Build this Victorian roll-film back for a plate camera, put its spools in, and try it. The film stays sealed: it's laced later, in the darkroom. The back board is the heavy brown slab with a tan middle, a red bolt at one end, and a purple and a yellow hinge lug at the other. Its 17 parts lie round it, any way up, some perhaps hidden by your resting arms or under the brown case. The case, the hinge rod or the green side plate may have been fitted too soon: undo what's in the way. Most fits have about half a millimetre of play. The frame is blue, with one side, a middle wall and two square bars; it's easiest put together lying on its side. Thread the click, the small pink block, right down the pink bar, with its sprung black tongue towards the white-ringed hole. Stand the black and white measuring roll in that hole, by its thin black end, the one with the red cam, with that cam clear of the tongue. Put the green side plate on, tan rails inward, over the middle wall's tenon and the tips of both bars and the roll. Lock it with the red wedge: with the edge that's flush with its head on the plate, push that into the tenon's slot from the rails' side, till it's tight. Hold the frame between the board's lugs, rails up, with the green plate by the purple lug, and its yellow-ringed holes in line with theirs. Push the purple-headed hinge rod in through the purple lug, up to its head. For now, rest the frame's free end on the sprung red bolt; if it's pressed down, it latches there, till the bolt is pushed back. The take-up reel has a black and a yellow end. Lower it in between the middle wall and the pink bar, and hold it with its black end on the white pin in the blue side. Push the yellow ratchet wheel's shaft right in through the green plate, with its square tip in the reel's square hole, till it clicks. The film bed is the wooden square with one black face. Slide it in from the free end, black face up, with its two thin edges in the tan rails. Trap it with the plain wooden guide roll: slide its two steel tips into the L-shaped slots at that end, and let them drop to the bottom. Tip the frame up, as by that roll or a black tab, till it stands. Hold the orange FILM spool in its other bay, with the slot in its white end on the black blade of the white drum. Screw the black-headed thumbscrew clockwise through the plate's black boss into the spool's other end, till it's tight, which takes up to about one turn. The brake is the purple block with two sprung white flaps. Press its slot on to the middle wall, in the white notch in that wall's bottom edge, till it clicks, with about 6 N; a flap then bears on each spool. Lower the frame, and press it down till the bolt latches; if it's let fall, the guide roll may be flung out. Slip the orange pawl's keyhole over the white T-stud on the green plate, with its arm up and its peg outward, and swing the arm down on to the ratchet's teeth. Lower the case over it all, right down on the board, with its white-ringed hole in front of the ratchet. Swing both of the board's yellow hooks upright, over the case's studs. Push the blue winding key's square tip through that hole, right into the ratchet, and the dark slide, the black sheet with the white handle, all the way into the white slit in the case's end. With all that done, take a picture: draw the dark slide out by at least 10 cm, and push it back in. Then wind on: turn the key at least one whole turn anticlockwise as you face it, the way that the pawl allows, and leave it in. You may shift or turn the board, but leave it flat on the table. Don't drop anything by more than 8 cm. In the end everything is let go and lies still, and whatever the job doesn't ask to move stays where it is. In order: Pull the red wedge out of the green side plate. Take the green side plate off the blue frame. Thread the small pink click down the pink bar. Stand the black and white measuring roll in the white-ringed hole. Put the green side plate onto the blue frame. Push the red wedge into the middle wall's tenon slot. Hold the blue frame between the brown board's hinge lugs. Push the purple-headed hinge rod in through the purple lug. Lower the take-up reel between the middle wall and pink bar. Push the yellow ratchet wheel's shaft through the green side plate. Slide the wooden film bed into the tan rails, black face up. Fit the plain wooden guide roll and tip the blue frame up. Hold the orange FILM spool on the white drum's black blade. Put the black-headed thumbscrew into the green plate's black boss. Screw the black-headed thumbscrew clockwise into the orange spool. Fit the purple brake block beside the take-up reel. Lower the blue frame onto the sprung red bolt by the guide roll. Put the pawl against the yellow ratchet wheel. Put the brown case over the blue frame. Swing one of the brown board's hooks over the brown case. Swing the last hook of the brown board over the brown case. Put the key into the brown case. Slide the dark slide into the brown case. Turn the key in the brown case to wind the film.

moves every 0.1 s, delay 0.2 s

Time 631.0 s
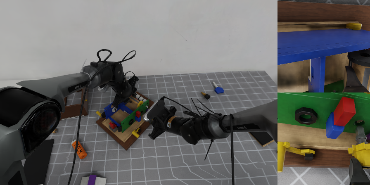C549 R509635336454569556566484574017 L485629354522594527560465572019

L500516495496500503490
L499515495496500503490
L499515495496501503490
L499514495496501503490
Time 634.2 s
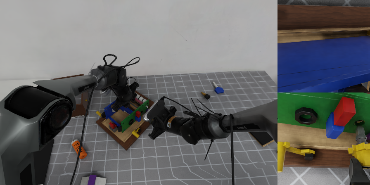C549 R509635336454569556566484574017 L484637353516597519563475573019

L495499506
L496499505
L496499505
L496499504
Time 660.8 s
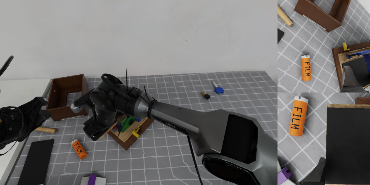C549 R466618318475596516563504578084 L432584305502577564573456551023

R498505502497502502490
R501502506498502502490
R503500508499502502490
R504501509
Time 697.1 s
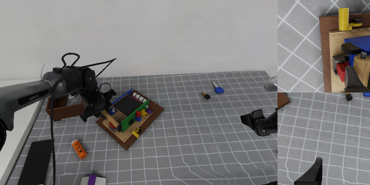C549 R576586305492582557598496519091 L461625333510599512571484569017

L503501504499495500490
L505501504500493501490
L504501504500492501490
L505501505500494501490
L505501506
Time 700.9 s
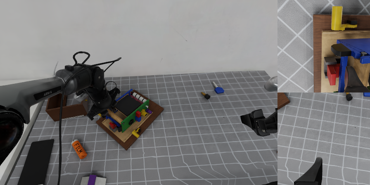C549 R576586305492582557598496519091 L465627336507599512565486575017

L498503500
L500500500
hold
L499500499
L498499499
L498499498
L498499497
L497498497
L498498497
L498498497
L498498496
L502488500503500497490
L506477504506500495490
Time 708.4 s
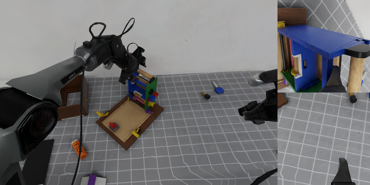C549 R576594315490585552597497523042 L495602368537581545553442561048

R504523538498496498500 L465487471494500507500
R503514527499497499500 L474492480496500505500
R503514527499497499500 L473497479496501506500
R503517530498497499500 L470501475495501507500
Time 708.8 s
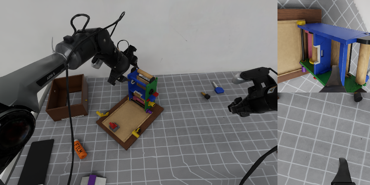C549 R577604326490588546596497528042 L487596359534585540556447564048

R504522535497496499500 L465503470493502508500
R504515526498498499500 L473501479495501506500
R504515526498498499500 L473505480495501506500
R504518529498497499500 L471509477494501507500
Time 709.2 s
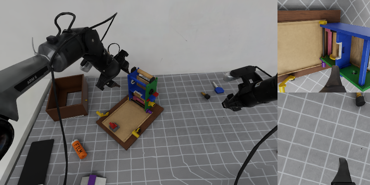C549 R577611335489590542595497532042 L479596351529589534560455566048

R505523535497496499500 L466513472493501509500
R504516526499497499500 L474509479495501507500
R504515526499497499500 L474510479495501507500
R504518529498497499500 L471513477494501507500
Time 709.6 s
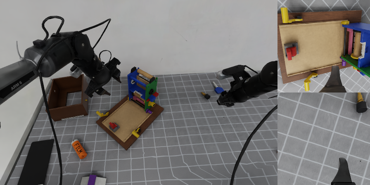C549 R578618343489592537594497535042 L471599343524593528564464568048

R504522535497497499500 L467516472493502509500
R504516524497498499500 L474511480495501507500
R504516521497497499500 L474512480495501507500
R504518522496497499500 L472514477494501507500
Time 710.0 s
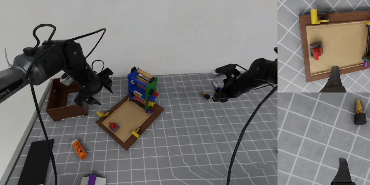C549 R579625353489593535592497538042 L463603335518596521568473568048

R505521526495496499500 L467518472493501508500
R504516518496497499500 L475513479495501507500
R504511512497497499500 L476515481495501507500
R504509509497498499500 L474518479494501507500
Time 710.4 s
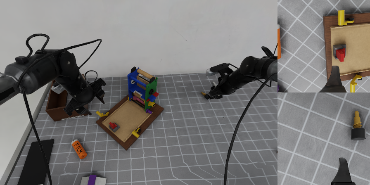C549 R579631361488594531592498540042 L456608328512598515570481569048

R504509511497497498500 L470523475493501508500
R504506507498498499500 L477517483496501506500
R504503503 L479519485497501505500
R504500500 L478523486497501505500
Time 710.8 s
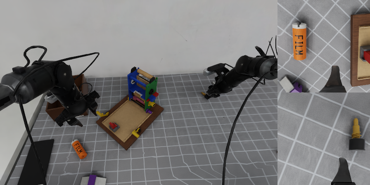C549 R579635366488595529591499542042 L448614320505600506573492568048

R503499499 L475528482496501506500
R503499499 L480520488498501505500
R503499499 L483520490499501505500
R503499499 L485521492499500504500
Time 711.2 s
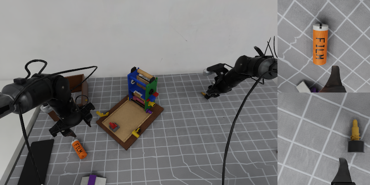C549 R580635366488595529591499542042 L442622314501600501574499567048

L485522491498500504500
L487520492498500503500
L488517493498500503500
L491512496
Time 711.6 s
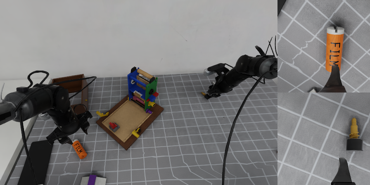C549 R580635366488595528590499543042 L439628310497600499575502567048

L492511497
L492510497499500502500
L492511496
L492511496498500502500
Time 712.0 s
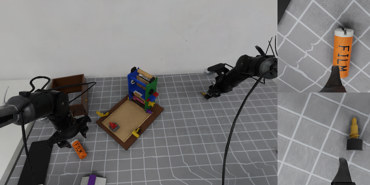C549 R580635366488595528590499543042 L437631309496600499575504566048

L492511496498500502500
L493510496498500502500
L494508497
L495505498
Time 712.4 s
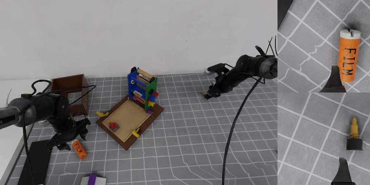C549 R580635366488595528590499543042 L436633308495600498575505566048

L495504499
L496503499
L496503499
L496503499
L496503499
L498502499
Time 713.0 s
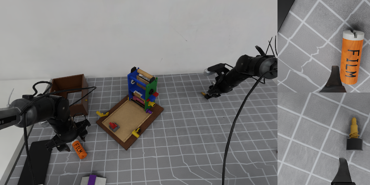C549 R580635366488595528590499543042 L435635307494600497575506566048

hold
hold
hold
L500503500499500501500
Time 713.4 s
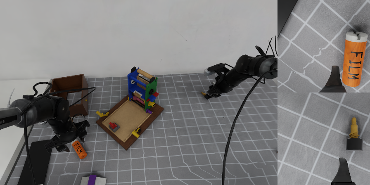C549 R580635366488595528590499543042 L434635307494600496575507566048

L501506501498500502500
L501506501
L502506502499500503500
L503506503499500503500
L503505503
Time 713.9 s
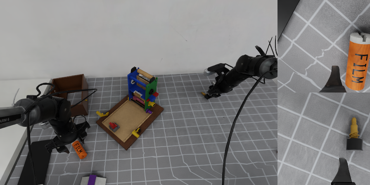C549 R580635366488595528590499543042 L434637306492599494574510566048

L502504504
L502505504
L502504504
L501505503
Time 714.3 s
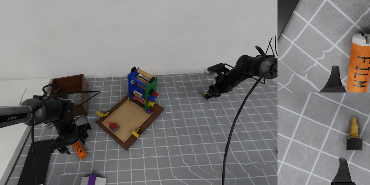C549 R580635366488595528590499543042 L434640306489599492574513566048

L501507501
L501506500
L501507500
L500507500
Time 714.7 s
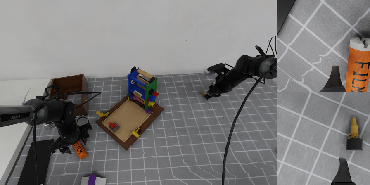C549 R580635366488595528590499543042 L434642307490599493574513566048

L500506499
L500505499
L500505499
L500503500
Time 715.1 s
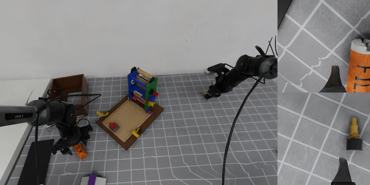C549 R580635366488595528590499543042 L434644307489599493575513565048

hold
hold
hold
L501500500500499501460
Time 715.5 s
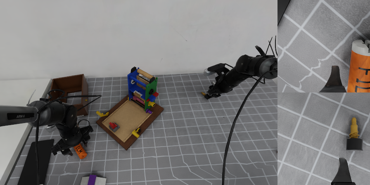C549 R580635366488595528590499543042 L434645307489599493575512565048

L501500500500499501460
L500500500500500500468
L501500500500501500473
L501500500500501500473
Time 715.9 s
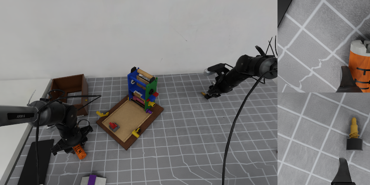C549 R580635366488595528590499543042 L433645307489599493574513566028

L501500500500500500473
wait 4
R499501501 L501497500
R499502501 L501494501
R499503501500500499500 L501492502
R499504501 L500489503
R498504502 L500486504502500500490
R497504503 L500485505
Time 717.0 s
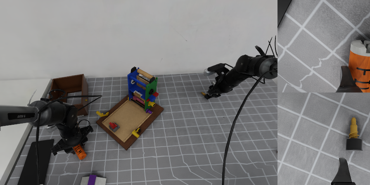C549 R581635366489595528590498543042 L433644307488599493574514566028

R496504503501500499500 L501485505
R496503503 L501486504
R497503503 L501488506503499499490
R496503502 L502489508504499499490
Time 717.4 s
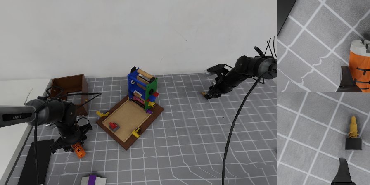C549 R581636366490596527590497543042 L433642307488599494574513566028

R496503502 L503489510505499499490
R496503502 L503489511505499498490
R497504502 L503489511506499498490
R497504502501501499500 L503489512506499498490
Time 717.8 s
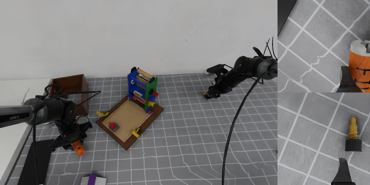C549 R581637366490596528590497544042 L434640309488599496574512566028

R496504503 L503489513506499498490
R496503503 L504489513506499498490
R496504502 L504489514507498498490
R496503502 L504489514507499498490
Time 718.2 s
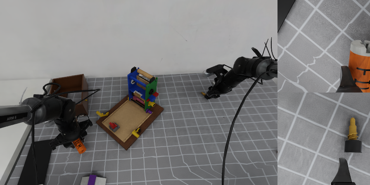C549 R581637367491596528590496543042 L434638310489599498574509566028

R497503503 L504488514507499498490
R497503503 L504488514507498498490
R497502502 L504490512506498499490
R497501503 L504490512506498498490
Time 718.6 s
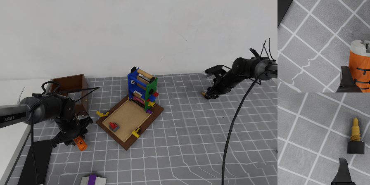C549 R580638367491596528590496544042 L435637312490599502574506567028

R497502503 L504489513506499498490
R497502503502501500500 L504487514507499498490
R497502503 L504487514507499498490
R497503502 L504487514507498498490
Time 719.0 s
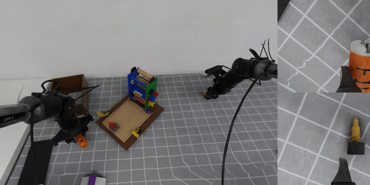C549 R580639367491596528590496543042 L436636314491599505574503567028

R497504500 L504487514507498498490
R498504500 L504487514507498498490
R498504499 L504487514508498498490
R498504499 L504487514508498498490
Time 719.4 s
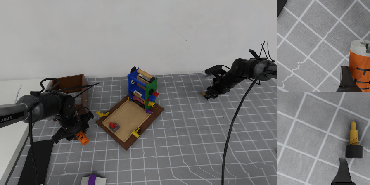C549 R580639368491595529590495543042 L437634317492599509574500567028

R497504500 L504486514508499497490
R497505500 L504486514507499497490
R498504500 L504486514507499498490
R499503500 L503487513506499498490
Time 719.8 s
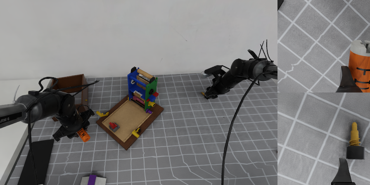C549 R580639368491595529590495543042 L438632319493599513573496568028

R499503500 L503488513507499498490
R499503500 L503487514507499498490
R498503500 L504487514508499498490
R498503500 L504487514508498498490
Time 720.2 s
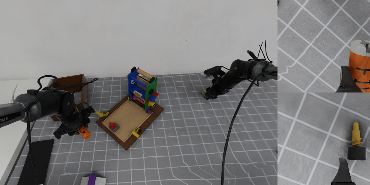C549 R580640368491595529590495543042 L439631321494598517573493568028

R498503500 L505487515508498497490
R498504500 L504487515508498497490
R498504500 L504486515508499498490
R499503501 L504486515508499498490
